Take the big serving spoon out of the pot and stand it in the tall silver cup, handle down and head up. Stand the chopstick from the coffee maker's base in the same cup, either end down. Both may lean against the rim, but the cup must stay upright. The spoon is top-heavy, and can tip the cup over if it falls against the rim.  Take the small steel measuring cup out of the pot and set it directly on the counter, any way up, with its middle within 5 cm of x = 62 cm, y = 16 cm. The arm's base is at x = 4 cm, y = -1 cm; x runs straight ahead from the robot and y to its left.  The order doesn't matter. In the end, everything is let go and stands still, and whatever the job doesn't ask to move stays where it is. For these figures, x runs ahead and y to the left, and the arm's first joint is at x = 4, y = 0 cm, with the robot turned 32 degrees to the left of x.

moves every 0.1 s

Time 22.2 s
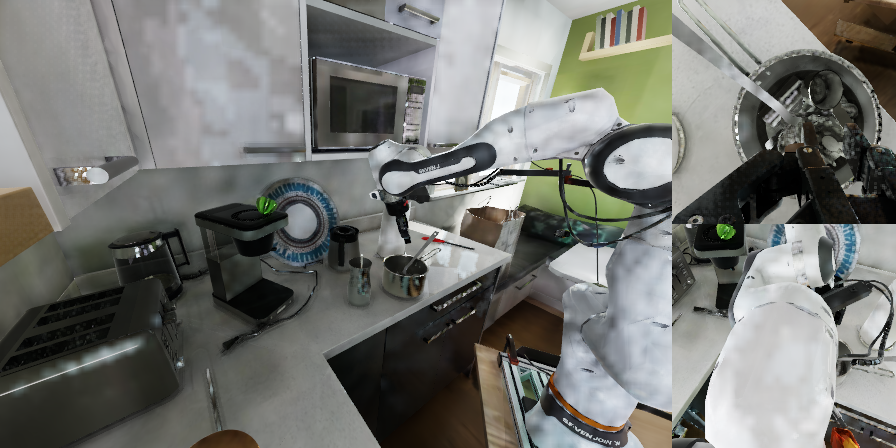C520 R566587439536593508481516403024e623508348

R522526502499513514500
R522524502499512512500
R519521501500511511500
R514519500500509509500
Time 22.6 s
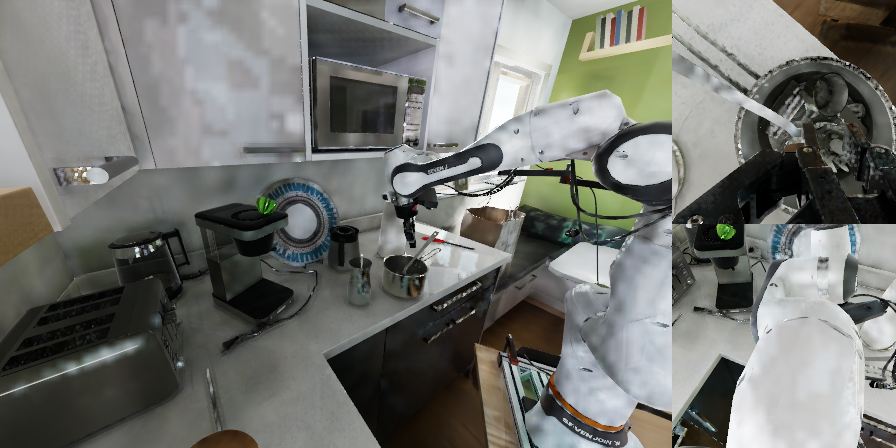C520 R572593441528596503469512406024e627507348

R511516498500508508500
R508514498500506507500
R508513498501506507500
R507512498501505506500
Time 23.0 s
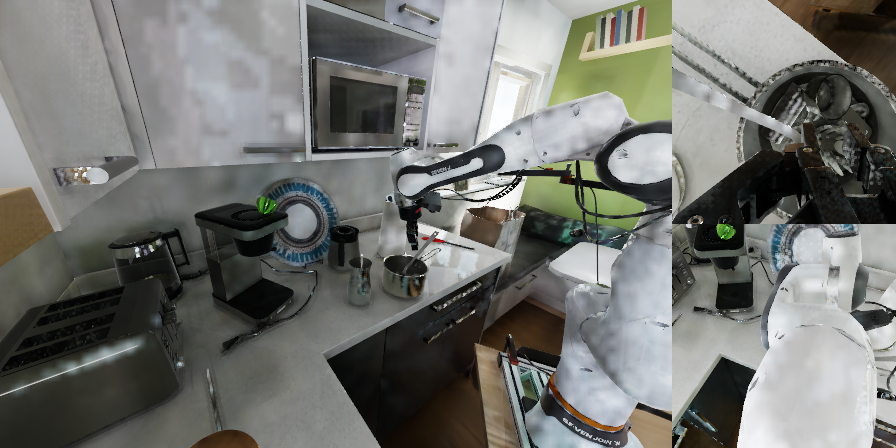C520 R574596442524597501465509407024e629507348

R508512498501505506500
R508511498501505506500
R506509497501505505500
R504507496501504504500
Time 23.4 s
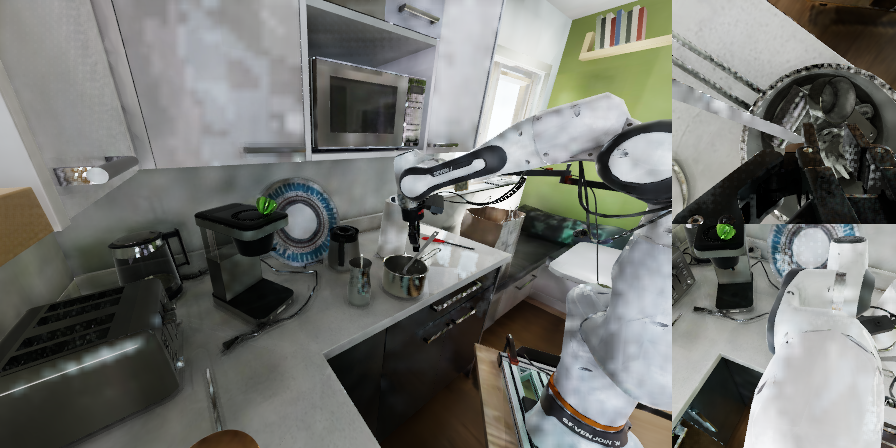C520 R576598443522598500461508408024e630507348

R502506496501503504500
R501505496501502504500
R501505496501502503500
R502505496501502503500
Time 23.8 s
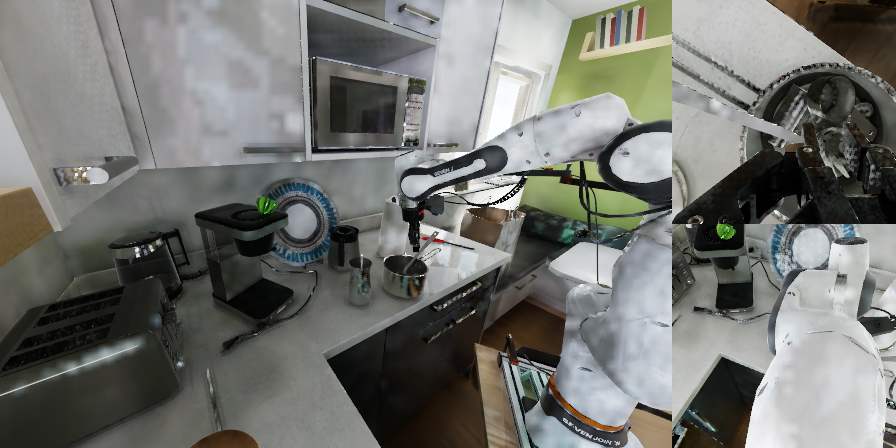C520 R576598443521598500461508408024e630507348

R502504496501502503500
R501502496
R500501497
R499500498
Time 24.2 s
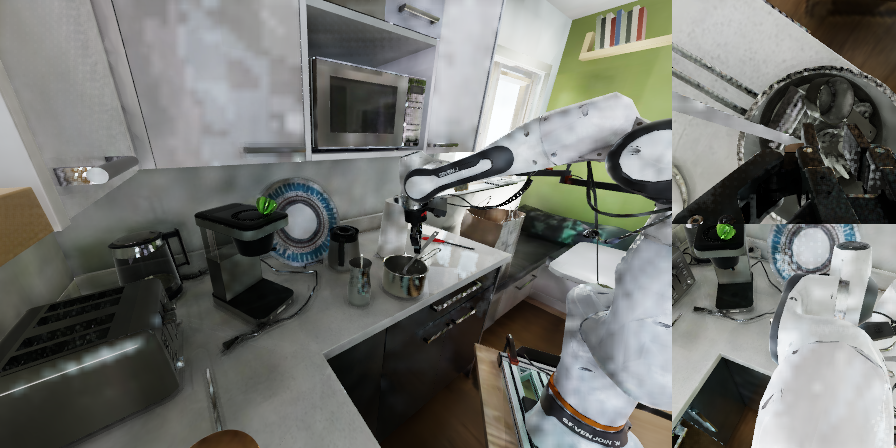C520 R577599442518598500459508409024e633507347

hold
hold
hold
hold
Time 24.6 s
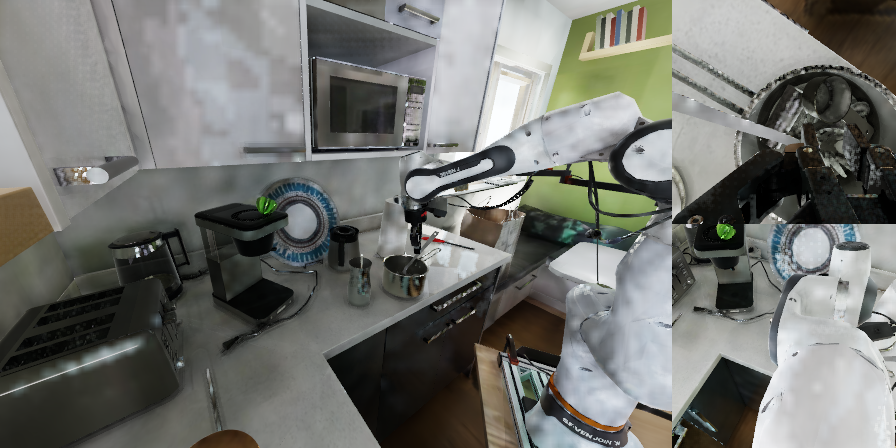C520 R576599441518598500459507409024e633507346

hold
R500500502
R500500502
R500500502
hold
R500512502500500497500
R500524503500499495500
R502538503500499494500
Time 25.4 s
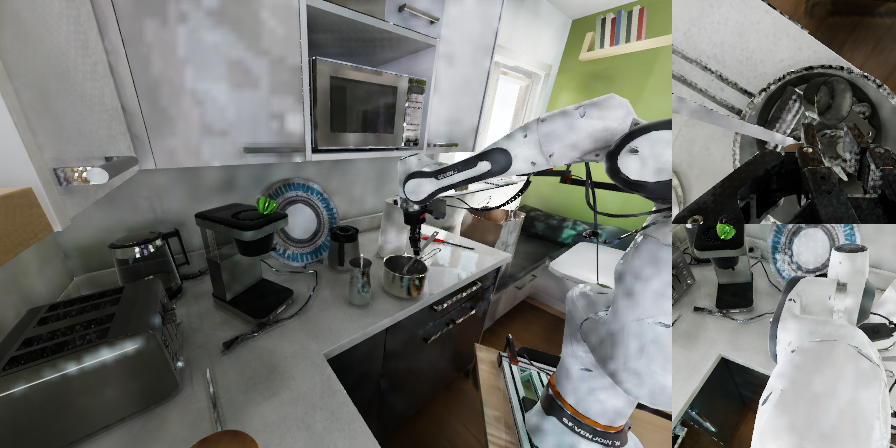C520 R576601441519598500459508409024e632507347

R503546503500499493500
R504535503500499495500
R507532503501499496500
R509527503
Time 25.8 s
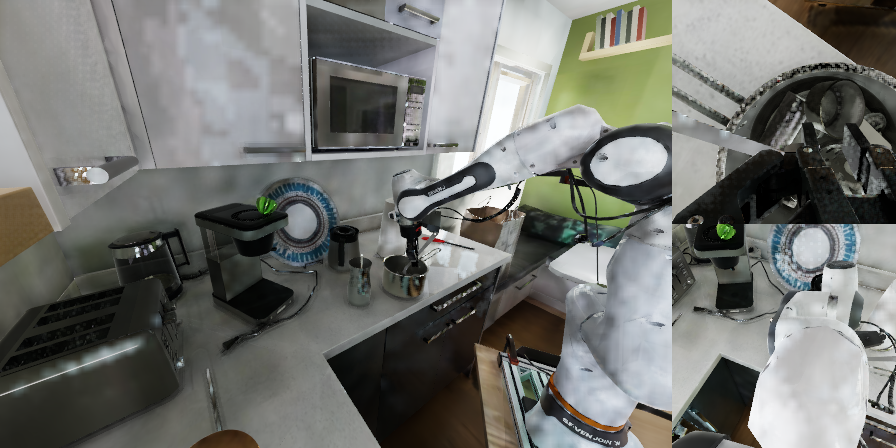C520 R576614442523597499460509409024e626508350

R511525502
R510518501
R509516501
R509514501
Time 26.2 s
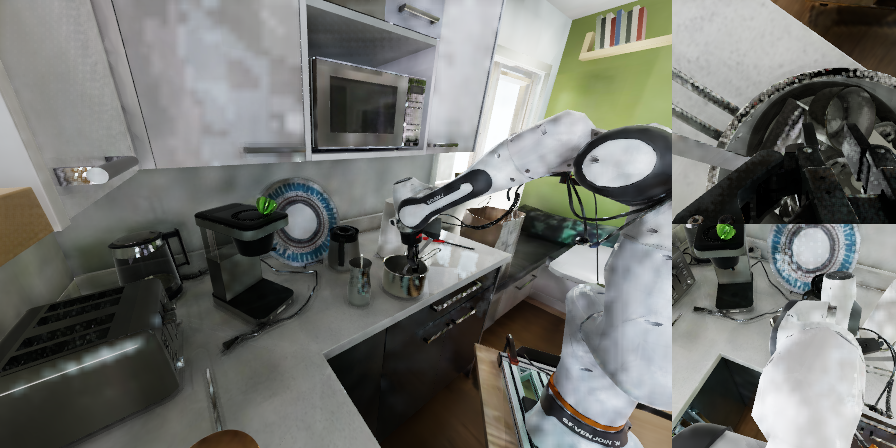C520 R577619442523597499460509409024e625508351

R509513502
R509512502
R508512502
R508511502
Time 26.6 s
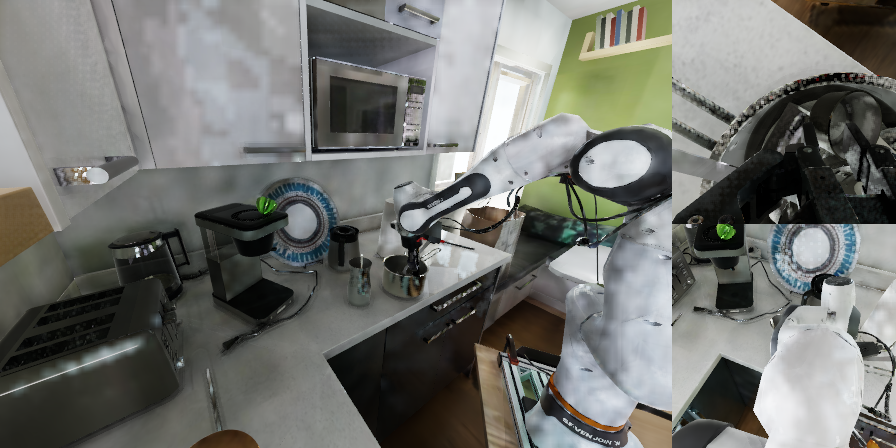C520 R578623442523597499460509409024e624508351

R508511502
R509510502
R508507502
R507505502
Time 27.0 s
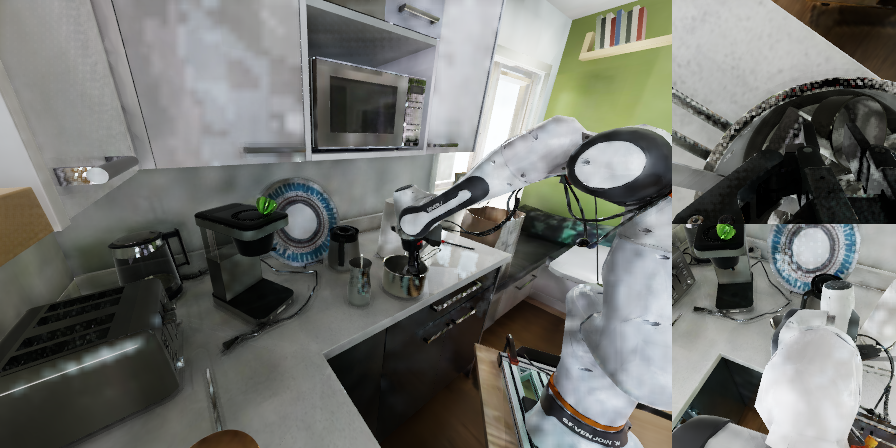C520 R579625442524597499460509409024e623509352

R506503503
R506502503
R506501503
R506501502
R506501502
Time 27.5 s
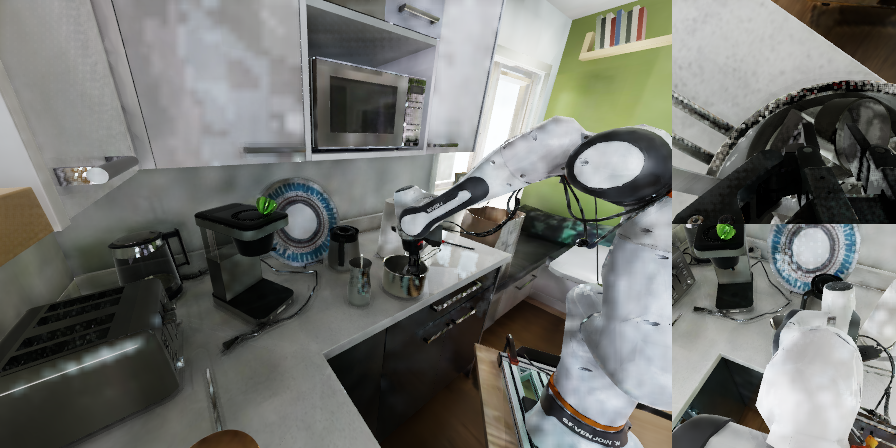C520 R580626442524597500460509409024e623509352

R504501501
hold
hold
hold
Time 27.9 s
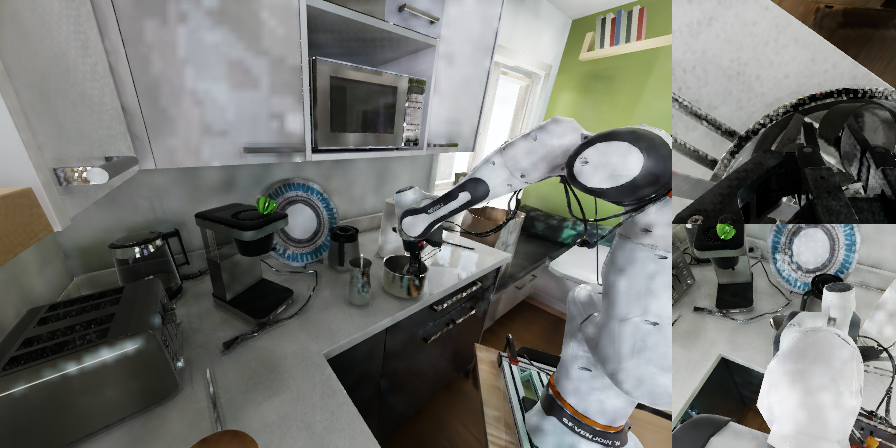C520 R580626442525597500460510409024e623509352

hold
hold
hold
hold
R500499500500500500476
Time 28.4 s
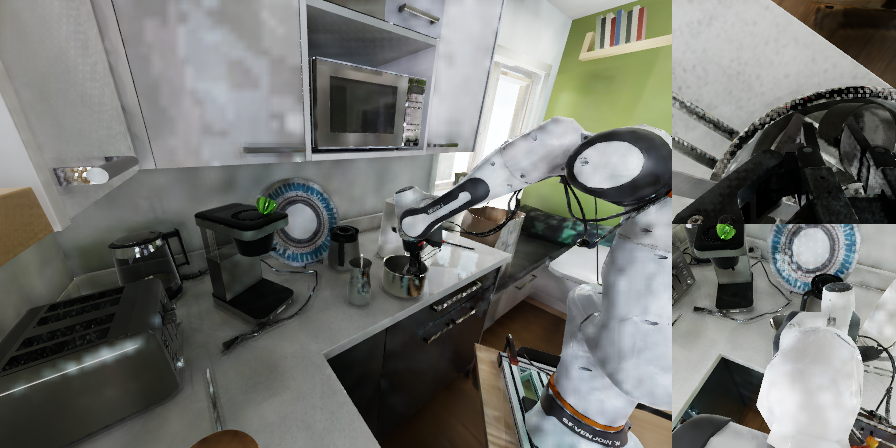C520 R580626442525597500461510409023e623509352

R500499500500500500476
R500499500500500500478
R500499500500500500488
R500499500500500500493
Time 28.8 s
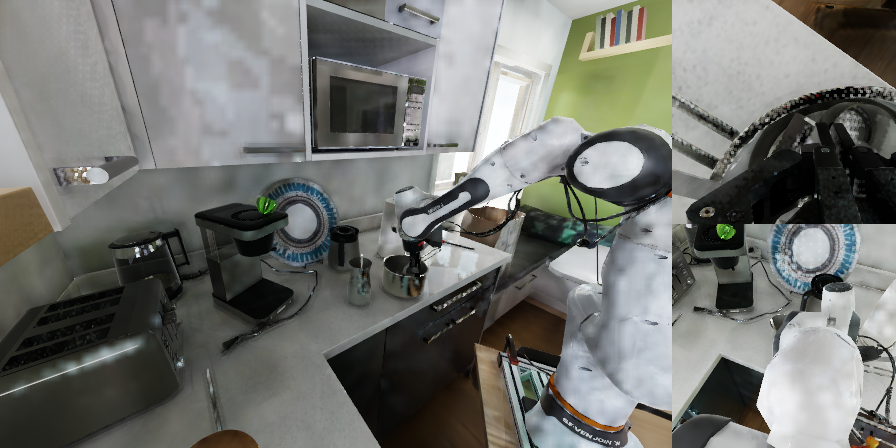C520 R580626442525597500461510409007e623509352

R500499500500500500493
R500499500500500500493
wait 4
R500487500
R500476501
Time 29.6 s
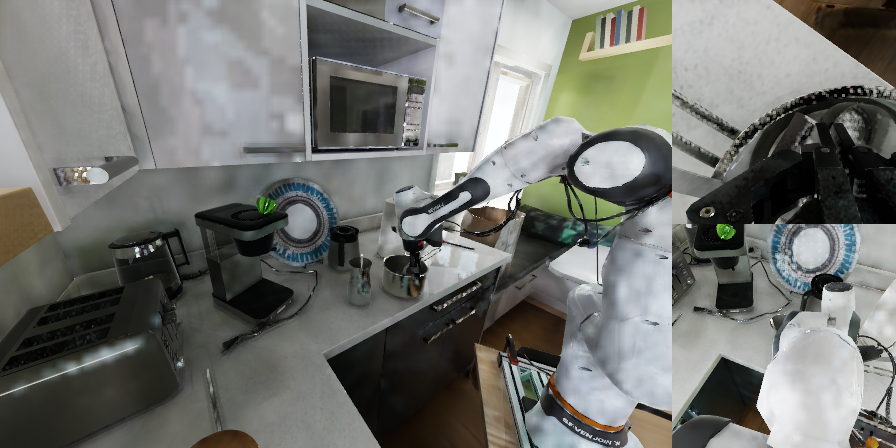C520 R580626443525597501461511409007e623509352

R500459502
R500446502
R492435501498505502493
R484431500498509503493
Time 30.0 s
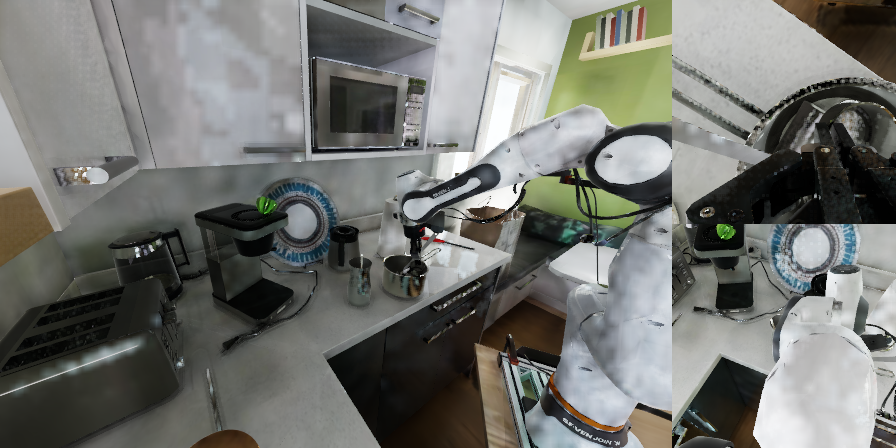C520 R580610444523597502459511409007e628507349

R472443498497514505493
R460459495496518507493
R458475494496517507493
R454489496496517506493
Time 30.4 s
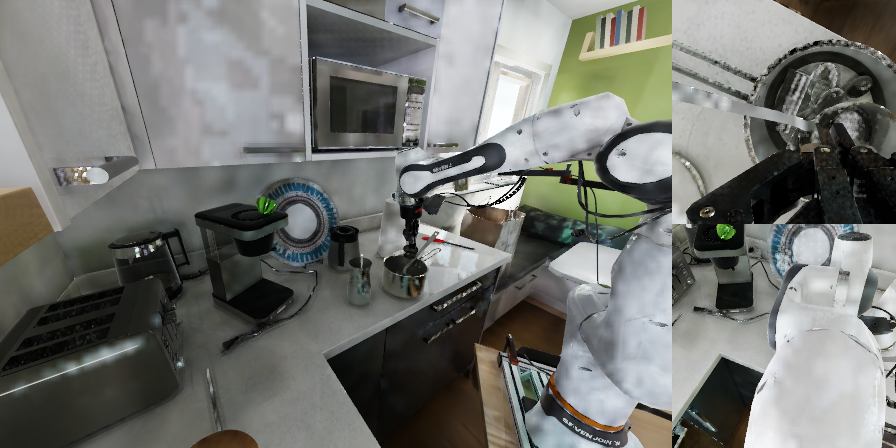C520 R572596444516599500448509415007e630507348

R450497498495517505493
R445501499495517505493
R457503499495512503493
R456506499496511503493
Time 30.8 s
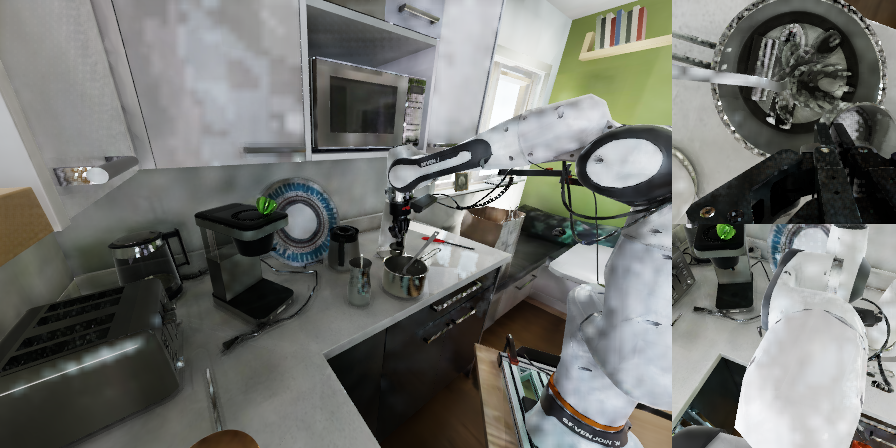C520 R559595445509600497435504424007e623508351

R453507499496512503493
R449508499496513504493
R455508500496510503493
R459509501497509503493
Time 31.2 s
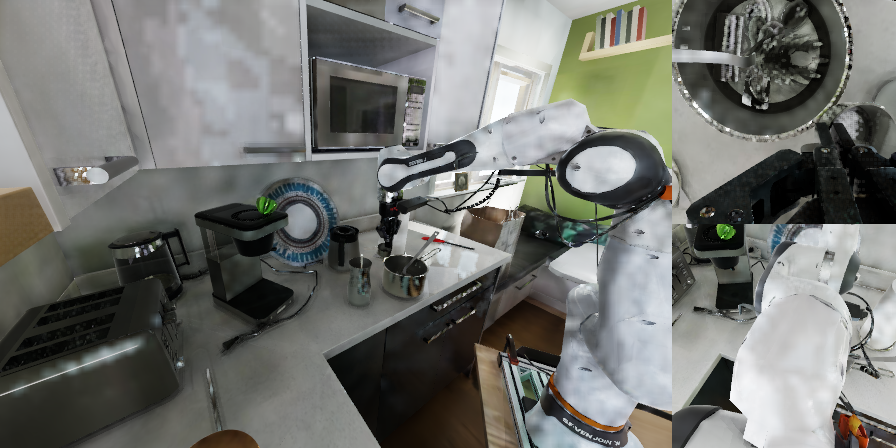C520 R549596444505600495428500431007e618510353

R463510502497508503493
R465509502497507503493
R467509502497506503493
R470508501498506503493
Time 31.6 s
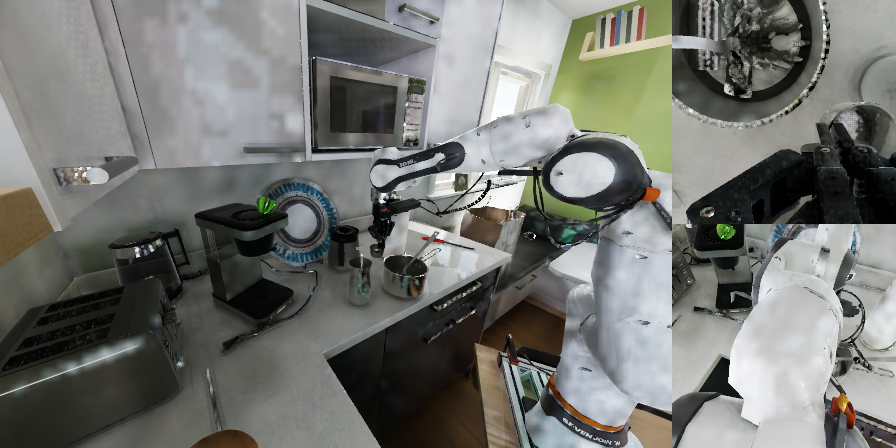C520 R542597445502600494424498435007e614512355

R473508501498505502493
R475508500498504502493
R475508500498504502493
R475508500498504503493
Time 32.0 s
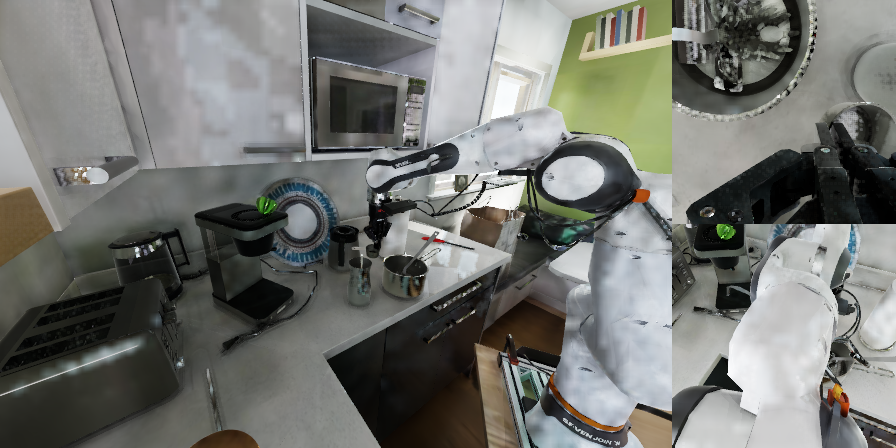C520 R539598445501600494422497437007e611513356

R475508500498504503493
R479507499498503502493
R482507499498503502493
R484506499498502501493
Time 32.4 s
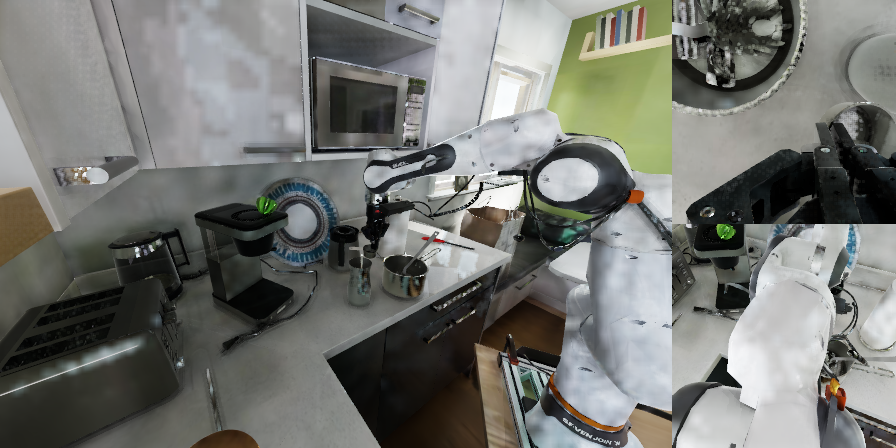C520 R537598446500600494421497438007e610513357

R485506499
R486506498
R486506498
R489506498
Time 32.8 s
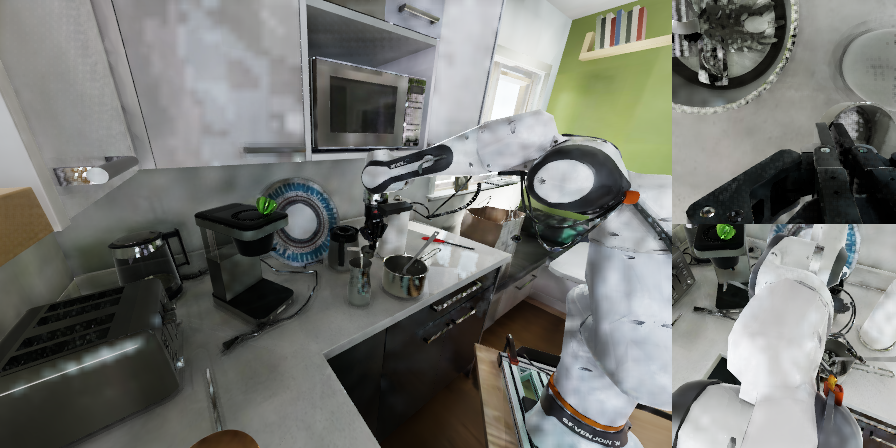C520 R534599445499600493421495439007e609514357

R493504499
R497502500
hold
R502498500
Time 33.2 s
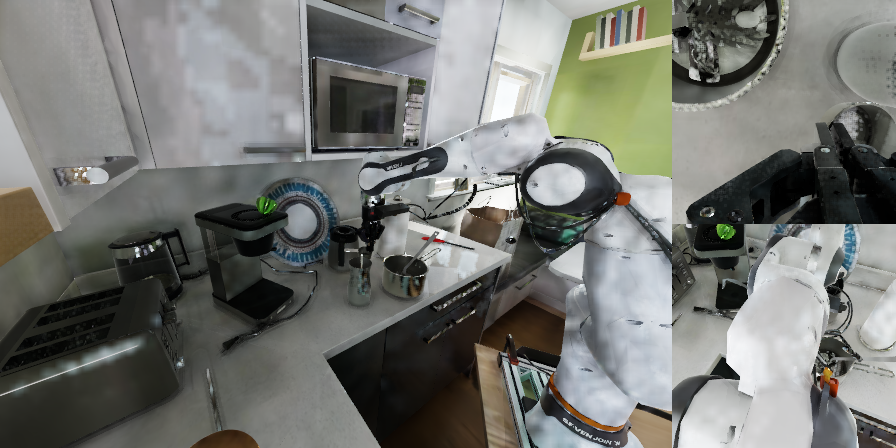C520 R532600445499600492420495440007e607515358

R503498499
R503498498
R502499497
R502499497
R502499497
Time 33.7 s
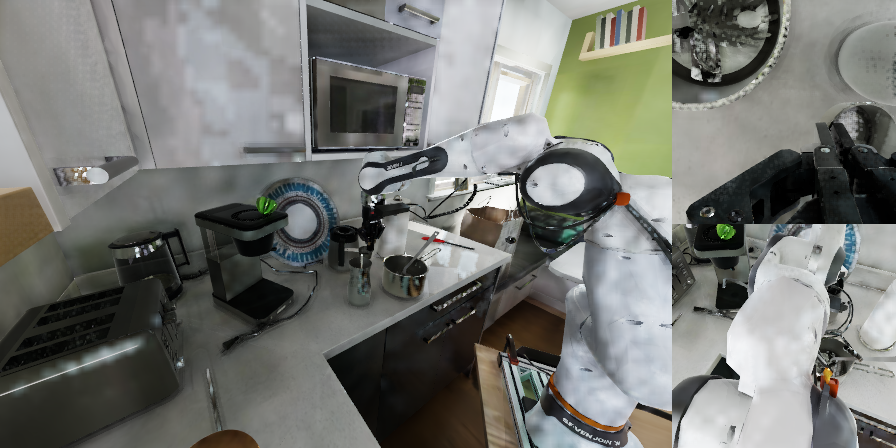C520 R533600446500600492420495440007e607515358

R502499498
R501499498
R501499499
R501499499
R500509499498500501493
R499520500496500501493
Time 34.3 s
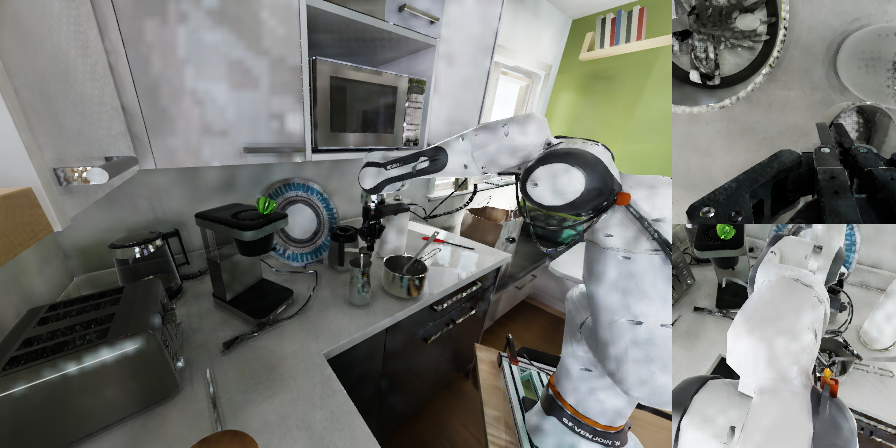C520 R533600445499600492420495440007e607515358

R498535501494500502493
R498548503492499501493
R499545506493499501493
R498548508495499501493
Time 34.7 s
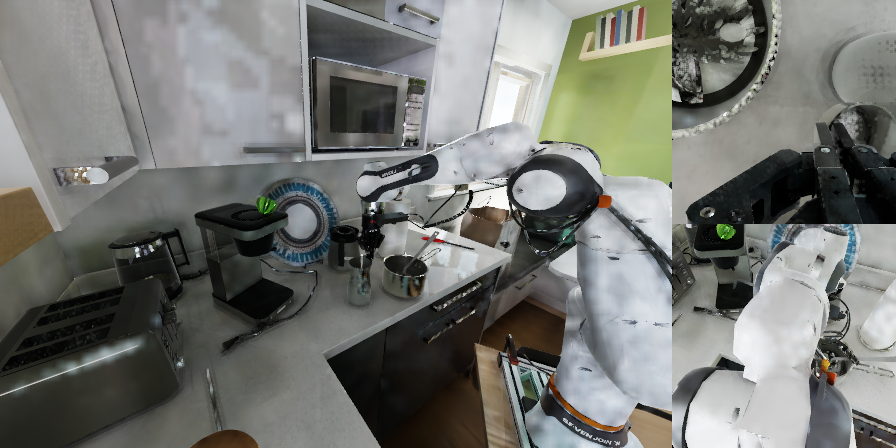C520 R533610443499599483420489442007e603517361

R496548508496498502493
R494547508497498502493
R495538508498499502493
R496534508
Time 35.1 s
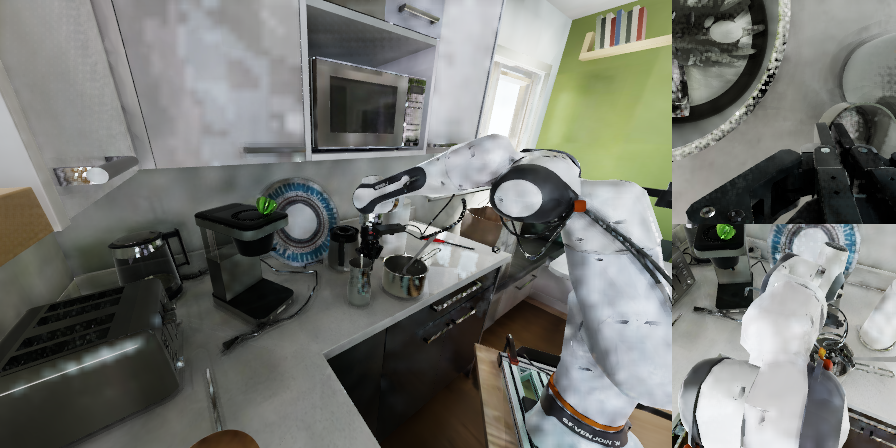C520 R532621443499598478420486442007e599521364

R496530508
R496527507501499503493
R497526506501499503493
R498524506501499503493
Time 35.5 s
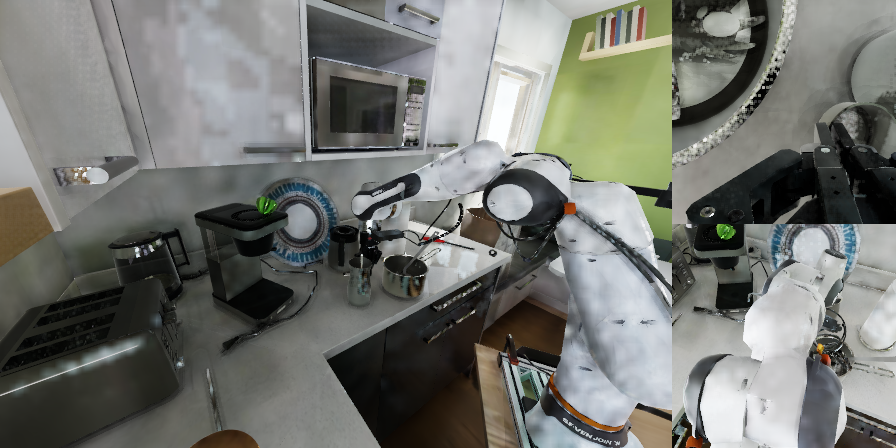C520 R532627444499597477420485442007e597523365

R498521506501499502493
R498520506
R498519505501499502493
R498519505501499503493
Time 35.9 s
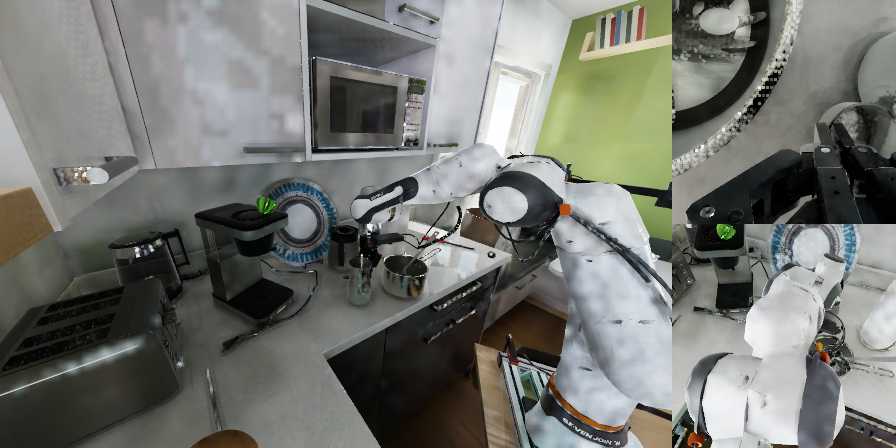C520 R531630444499597477420485442007e596524366

R498518506502499503493
R499515506502499503493
R499513505502499502493
R499510505
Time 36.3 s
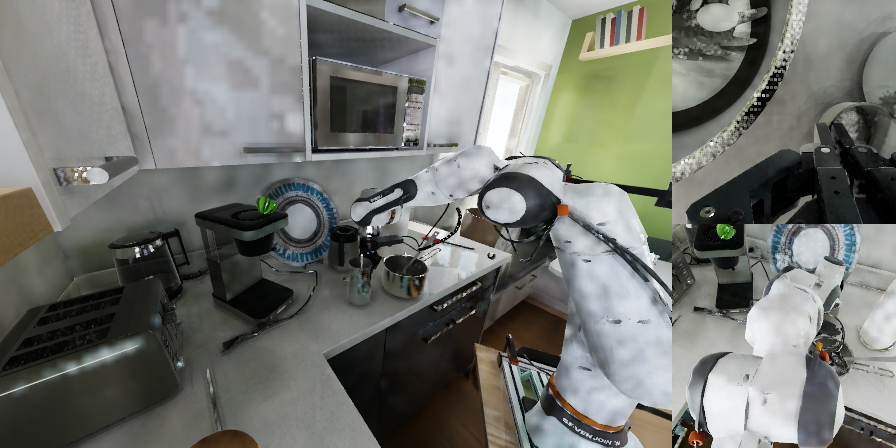C520 R531632444499597477420485442007e596524367

R499510505
R499509505
R499509505
R500508504
R500506503
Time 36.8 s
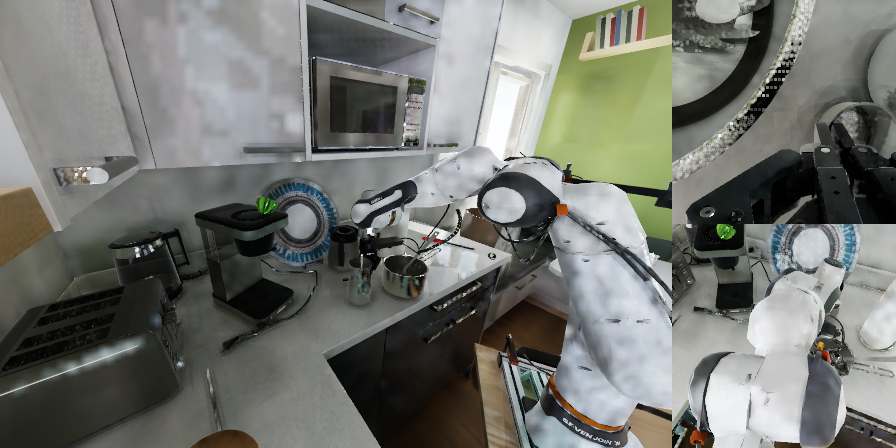C520 R531634445497598478420485442007e596524367

R500503502
hold
hold
hold
hold
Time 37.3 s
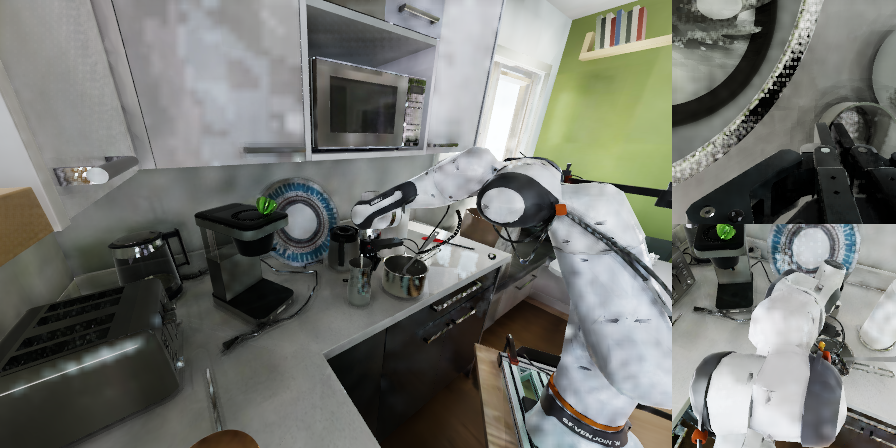C520 R531635445497598478420485442007e596525367

R500499500500500500521
R500499500500500500521
R500499500500500500521
R500499500500500500512
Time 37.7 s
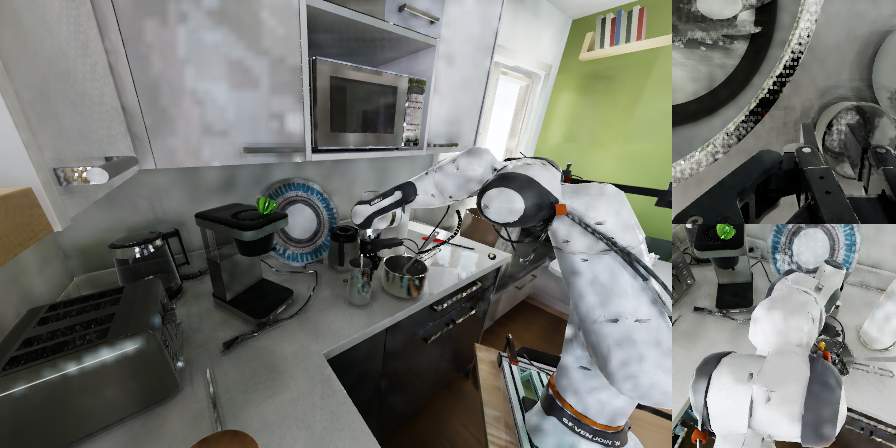C520 R531635445497598478420485442027e596525367

hold
hold
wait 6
R500487500
R500475500
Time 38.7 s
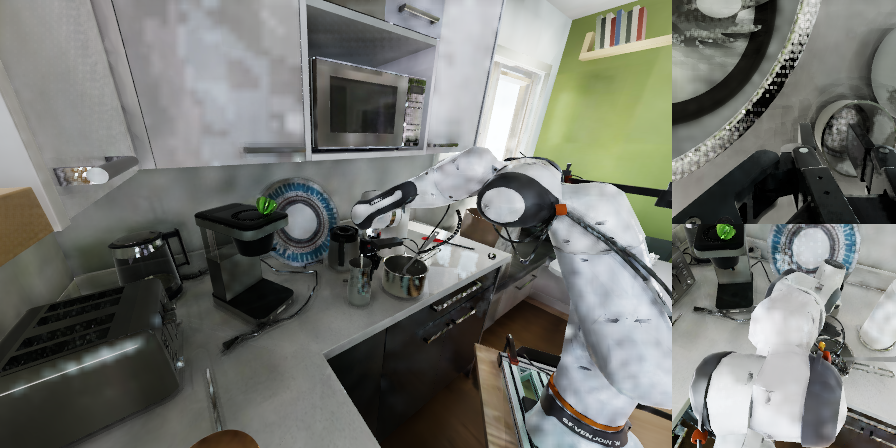C520 R531634445496598479421484441028e596524367

R504458501500498500500
R508445500501498499500
R521435504504493497500
R532430508507489496500
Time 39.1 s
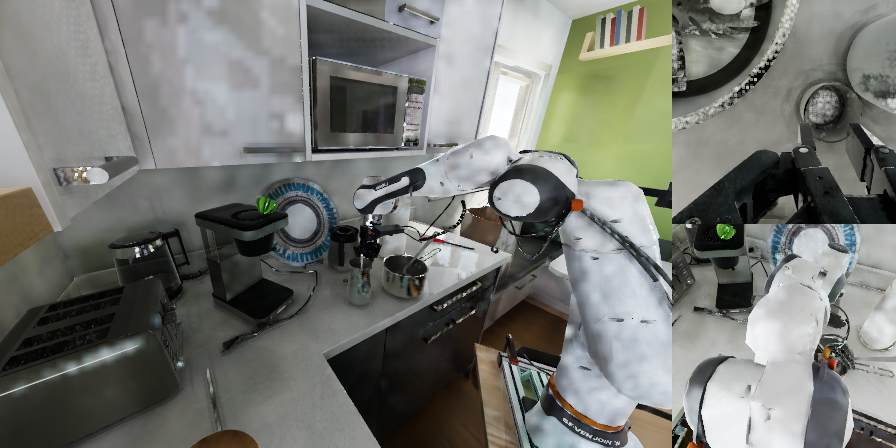C520 R530621447495598481422484439028e600521365

R538437507508484493500
R539447505509480491500
R535463501507478489500
R531476498506477487500
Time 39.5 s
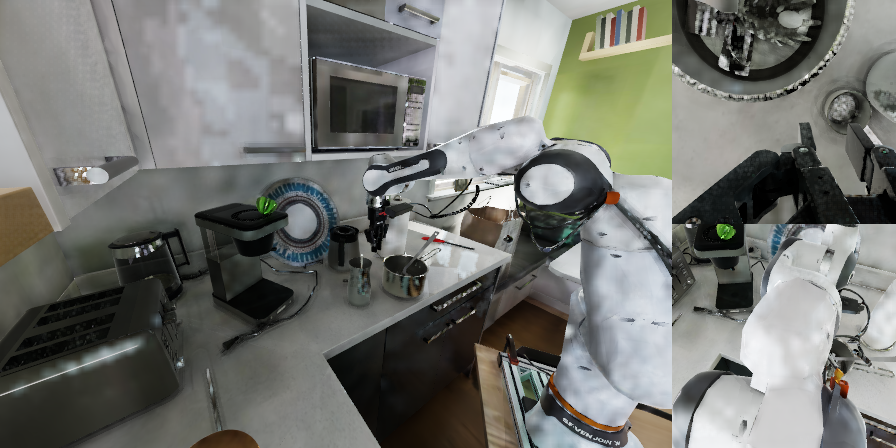C520 R540602450503600491436495423028e608515360

R526487495504476485500
R522493493504476483500
R520495492503476483500
R520495492503476483500
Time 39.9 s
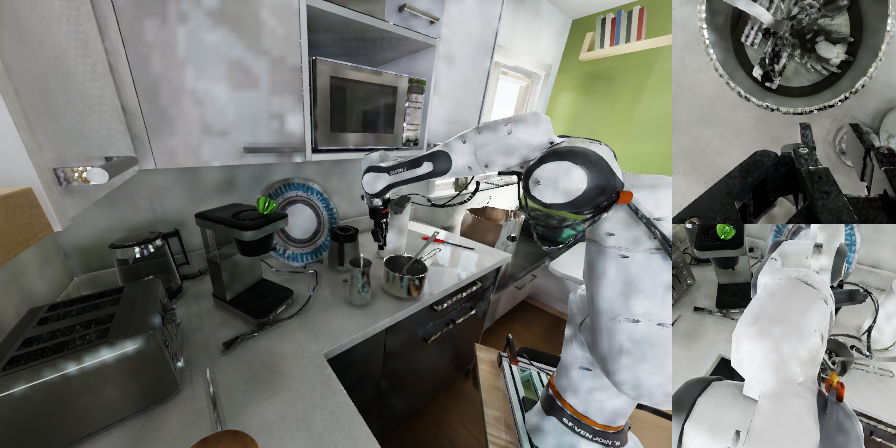C520 R546599449517598498457506410028e608514358

R521494493503476483500
R522494492503476483500
R523495492503476483500
R523496491503477483500
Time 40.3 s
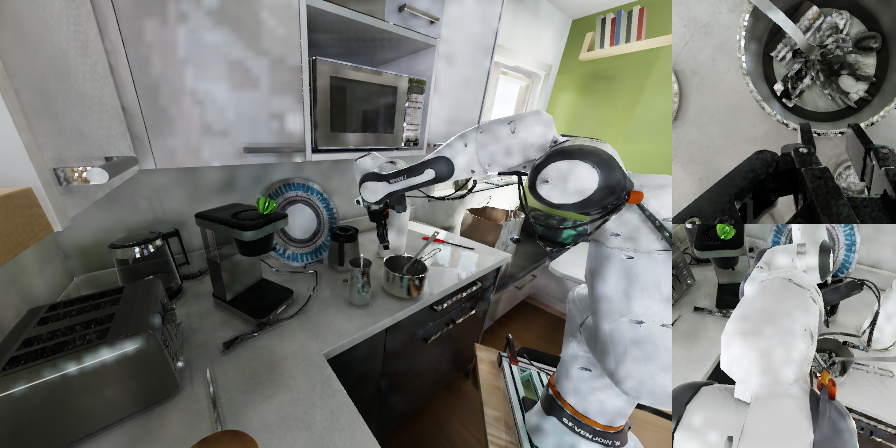C520 R549598449531595508482514403028e608514356

R524497491503477484500
R524497491503476484500
R525498492503476484500
R524499493504476485500
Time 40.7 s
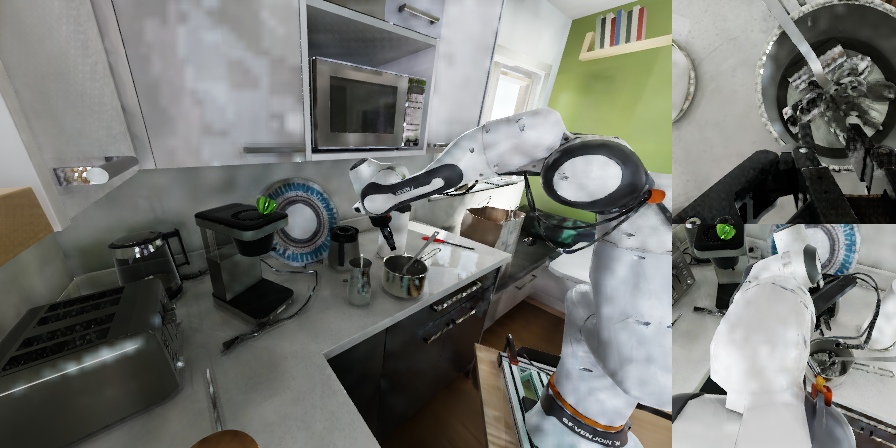C520 R555598447542589519508517402028e611512353

R523501494504476485500
R522503496504475486500
R522505497504475486500
R522506497505475487500
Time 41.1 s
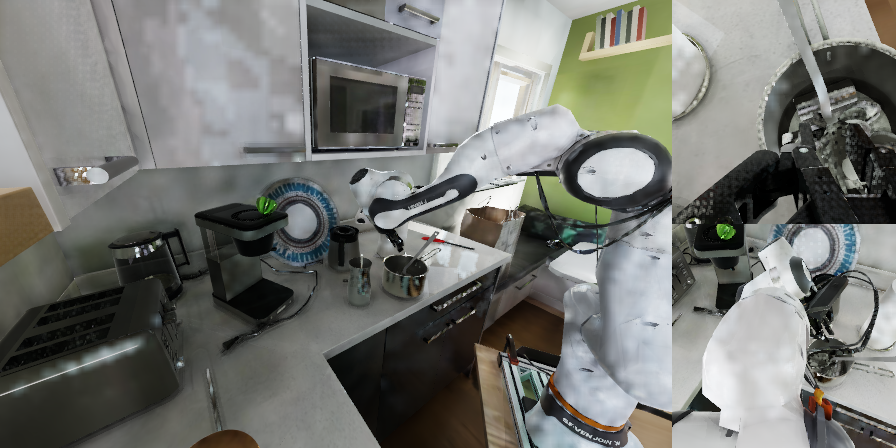C520 R561599447549581532533517407028e615510350

R521506497504476488500
R519505497504478489500
R516504497503481491500
R511502497503487494500
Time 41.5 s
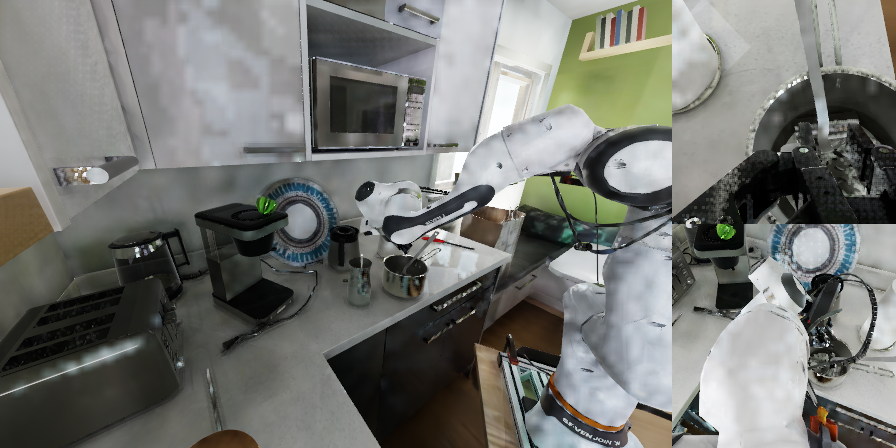C520 R565601447550575543551514415028e619509348

R509501498502488495500
R509501499503488495500
R509501500503487494500
R510502500503487494500
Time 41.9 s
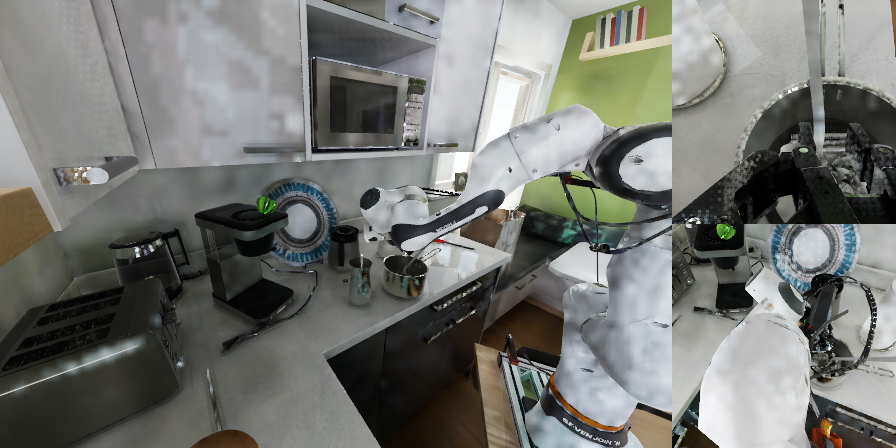C520 R568602447550572549560512421028e622508346

R508501499502489496500
R505499499502493498500
R503497499502495499500
R501496500502497499500
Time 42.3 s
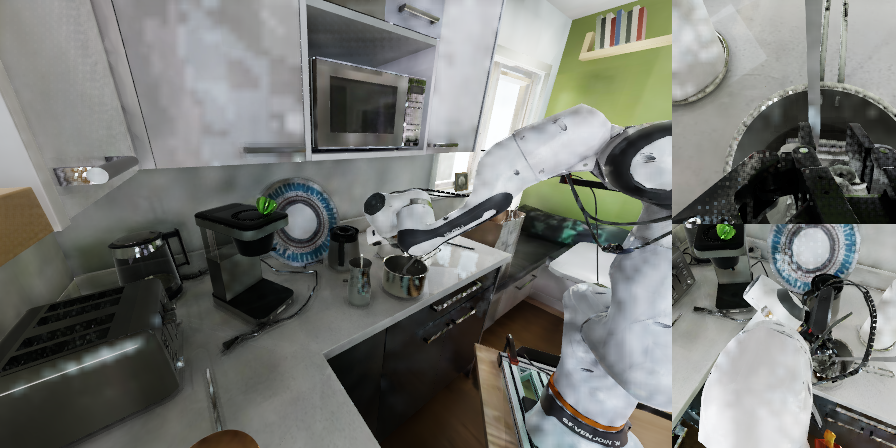C520 R569603446549570552566510425028e624507345

R500497501502497499500
R500497501502497500500
R500498501
hold
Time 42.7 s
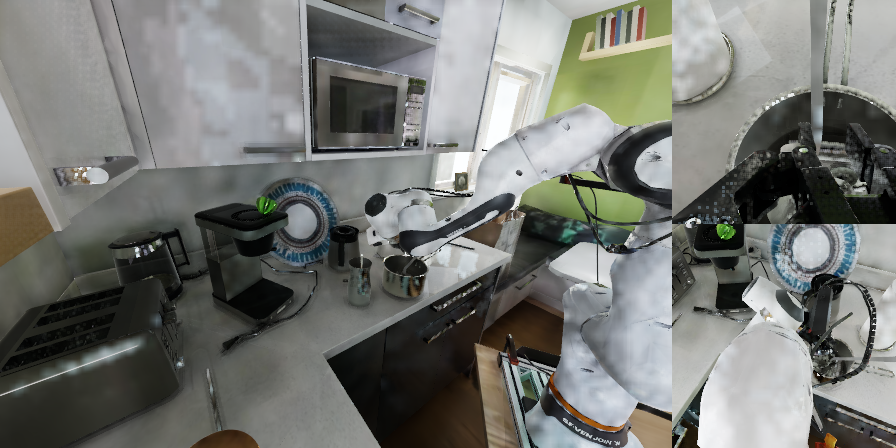C520 R569602446548569555568511427028e625507345

hold
hold
hold
hold
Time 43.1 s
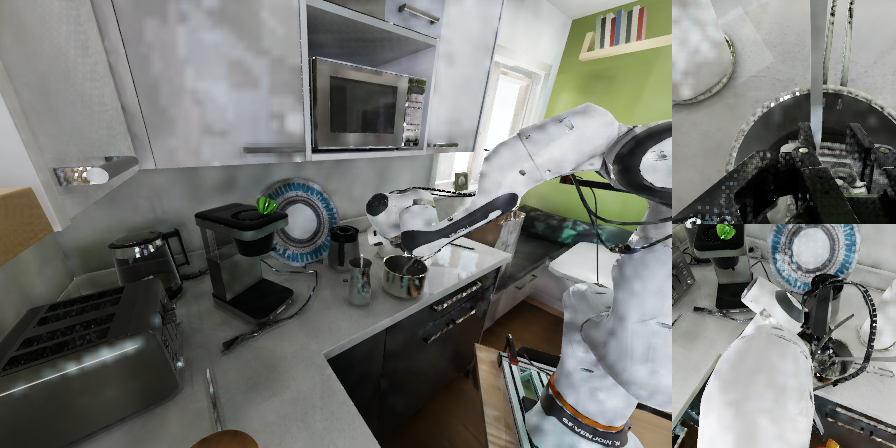C520 R569602446547569555568511428028e626507344

hold
R502509504
R504518506
R508528510499502500500
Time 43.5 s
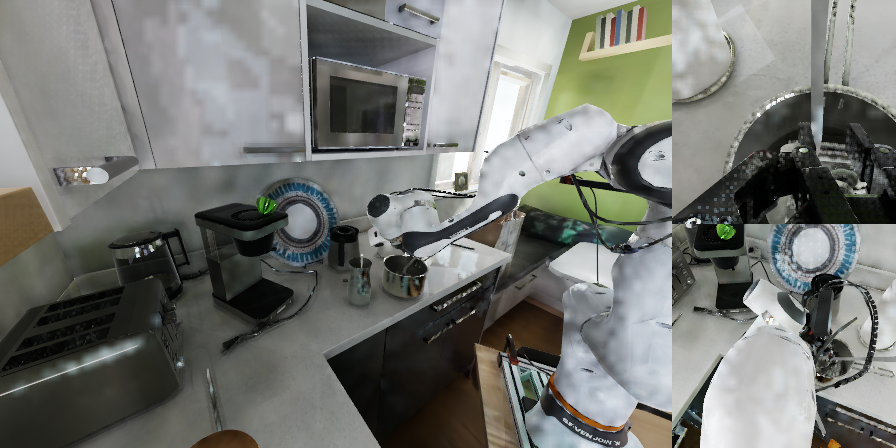C520 R570604447546569555569511428028e626507345

R509534513
R508531514
R507528515
R507523515
